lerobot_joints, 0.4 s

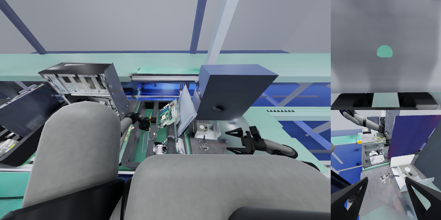R joints 56 38 56 -132 36 -1 -91, 291 -266 137, 32 88 -34, 94 -34 0, 89. L joints -14 31 -23 -75 -35 2 -69, 506 218 -82, -2 -30 -95, -100 1 2, 43. Torso joints 698. Base. Camera 63 62 603, 70 1 -72, 1 -100 -1
{"right_j1.pos": 55.6, "right_j2.pos": 38.4, "right_j3.pos": 56.0, "right_j4.pos": -131.8, "right_j5.pos": 35.7, "right_j6.pos": -1.1, "right_j7.pos": -90.8, "right_grip.pos": 99, "left_j1.pos": -14.1, "left_j2.pos": 31.3, "left_j3.pos": -22.6, "left_j4.pos": -74.6, "left_j5.pos": -34.6, "left_j6.pos": 2.2, "left_j7.pos": -68.6, "left_grip.pos": 48, "t1.pos": 698.2, "forward.pos": 0.0, "left.pos": 0.0, "turn_left.pos": 0.0}

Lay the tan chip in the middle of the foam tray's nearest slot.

{"right_j1.pos": 55.6, "right_j2.pos": 38.4, "right_j3.pos": 56.0, "right_j4.pos": -131.8, "right_j5.pos": 35.7, "right_j6.pos": -1.1, "right_j7.pos": -90.8, "right_grip.pos": 99, "left_j1.pos": -14.2, "left_j2.pos": 31.0, "left_j3.pos": -22.4, "left_j4.pos": -74.2, "left_j5.pos": -34.6, "left_j6.pos": 1.7, "left_j7.pos": -68.4, "left_grip.pos": 47, "t1.pos": 698.2, "forward.pos": 0.0, "left.pos": 0.0, "turn_left.pos": 0.0}
